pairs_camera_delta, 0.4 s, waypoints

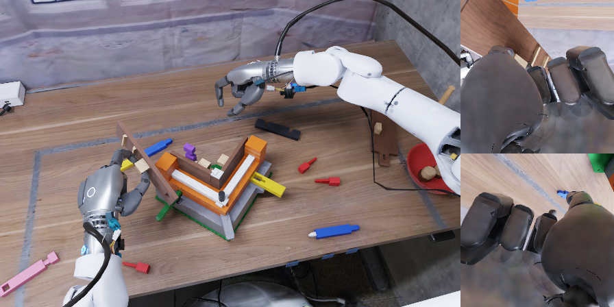R -12 -116 938, -41 68 61, 51 72 -46, 26, tips -31 -140 247, -30 -175 249, -8 -135 151, 11 -139 143, 32 -146 135. L -195 32 787, 36 -26 90, -65 -76 4, 24, tips -21 150 239, -20 182 240, 0 141 147, 18 144 139, 35 150 128. Camera 883, 0 -56 -83

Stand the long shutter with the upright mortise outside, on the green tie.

R: position x=+0 y=+0 z=+0 grip=+2 thumb thumb_x=+0 thumb_y=-1 thumb_z=+0 index index_x=+0 index_y=+0 index_z=+0 middle middle_x=+0 middle_y=+0 middle_z=+0 | L: position x=+75 y=+57 z=+6 rotation rx=-9.7 ry=+7.7 rz=-20.8 grip=-24 thumb thumb_x=+0 thumb_y=+0 thumb_z=+0 index index_x=+0 index_y=+0 index_z=+0 ring ring_x=+0 ring_y=+0 ring_z=+0
